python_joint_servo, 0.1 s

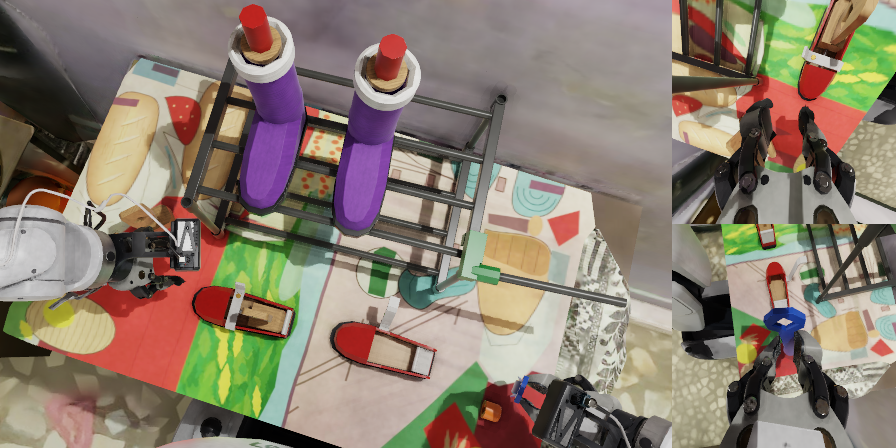R joints -132 61 61 -119 -29 0 -53, 243 -265 188, 14 72 -68, 99 -17 2, 18. L joints 1 -5 35 -123 45 -15 -25, 266 267 125, 21 -38 -90, -93 -35 -7, 33. Camera 221 -5 960, 21 7 -98, 30 -95 0
right.servo_j([-2.312, 1.056, 1.059, -2.073, -0.514, 0.002, -0.920])
right.gripper.move(0.018)
left.servo_j([0.018, -0.091, 0.604, -2.150, 0.792, -0.269, -0.437])
left.gripper.move(0.033)

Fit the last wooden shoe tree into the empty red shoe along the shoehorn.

right.servo_j([-2.312, 1.057, 1.059, -2.073, -0.513, -0.001, -0.920])
right.gripper.move(0.000)
left.servo_j([0.020, 0.045, 0.611, -2.145, 0.814, -0.298, -0.350])
left.gripper.move(0.032)
